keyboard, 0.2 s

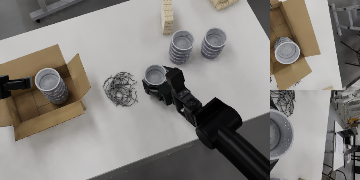R 65 1062 453, -54 42 73, 80 0 60, 77. L -330 862 352, 26 82 51, 96 -26 -6, 107. Camera 1105, 0 94 35, 100 0 0

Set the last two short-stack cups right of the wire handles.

R> d1 f7 x7
